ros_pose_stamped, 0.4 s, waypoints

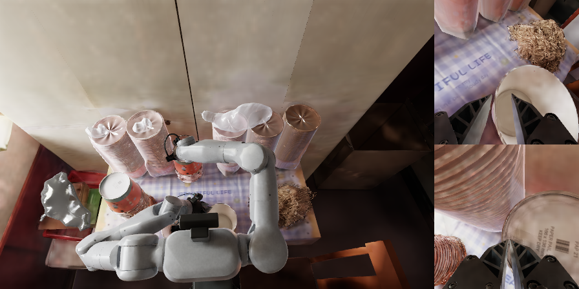R 491 143 250, 36 36 -86, 49 -86 -16, 1. L 239 -14 167, 25 -61 -75, -70 -65 30, 25. Camera -92 -45 1283, 53 -2 -85, -6 -100 -1
right_pose: {position: {x: 0.4915, y: 0.1433, z: 0.2501}, orientation: {x: -0.938, y: -0.226, z: -0.226, w: 0.137}}
right_gripper: {position: 0.0013}
left_pose: {position: {x: 0.2389, y: -0.0137, z: 0.1666}, orientation: {x: 0.877, y: -0.326, z: 0.241, w: 0.259}}
left_gripper: {position: 0.0254}

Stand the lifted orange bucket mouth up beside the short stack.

right_pose: {position: {x: 0.4866, y: 0.1336, z: 0.3623}, orientation: {x: -0.936, y: -0.228, z: -0.230, w: 0.138}}
right_gripper: {position: 0.0000}
left_pose: {position: {x: 0.2448, y: 0.0086, z: 0.1875}, orientation: {x: 0.858, y: -0.179, z: 0.276, w: 0.394}}
left_gripper: {position: 0.0340}
